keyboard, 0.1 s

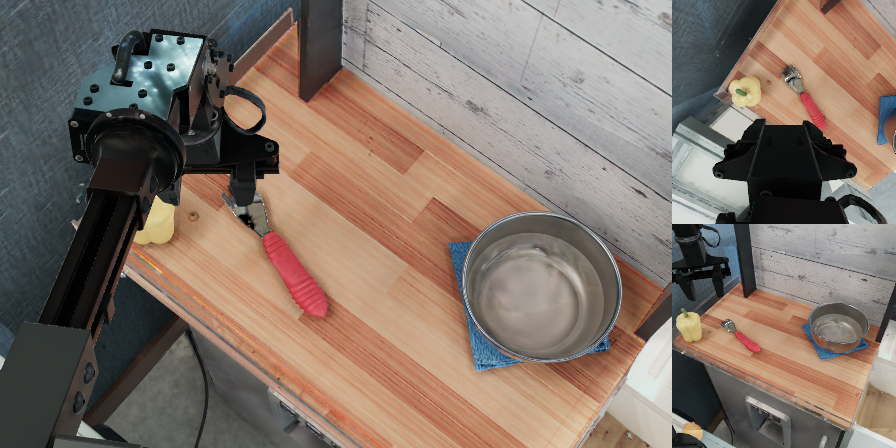R -88 636 292, 0 100 1, 100 0 0, 39. Camera 771, 0 92 38, 100 0 0

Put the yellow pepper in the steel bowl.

> a11 f5 w6 q6 x6
